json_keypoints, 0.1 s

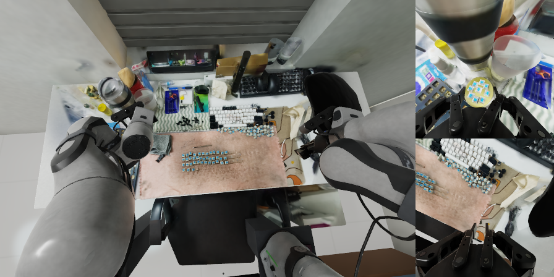R 375 -456 150, -1 0 -100, 46 -89 -1, 27. L 570 201 21, 50 28 -82, 46 -89 -2, 71. Camera 320 -65 714, 21 -5 -98, -7 -100 4
{"right": {"points": [375.9, -456.5, 270.5, 364.2, -435.3, 150.6, 385.6, -476.8, 150.3]}, "left": {"points": [509.9, 168.2, 119.1, 591.2, 161.0, 20.2, 549.4, 241.6, 21.6]}}

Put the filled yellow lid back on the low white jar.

{"right": {"points": [376.0, -456.6, 270.5, 364.6, -435.7, 150.7, 385.7, -476.7, 150.4]}, "left": {"points": [516.2, 167.7, 114.1, 590.2, 176.6, 16.7, 567.4, 222.0, 16.8]}}
